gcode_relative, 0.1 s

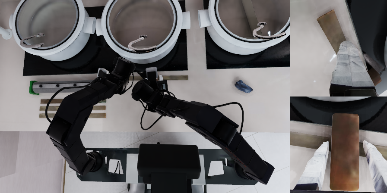R 363 57 23, 74 9 -67, 12 -99 0, 54. L 370 180 17, 43 -1 -90, 85 -35 40, 0. Camera 149 -2 851, 15 11 -98, 2 -99 -11

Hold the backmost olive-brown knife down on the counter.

T1 G91 G1 X-4.7 Y-0.2 Z3.6 A0.0 B0.0 C0.0 S53.8
T2 G91 G1 X-0.4 Y0.1 Z2.4 A0.2 B1.1 C0.2 S0.0
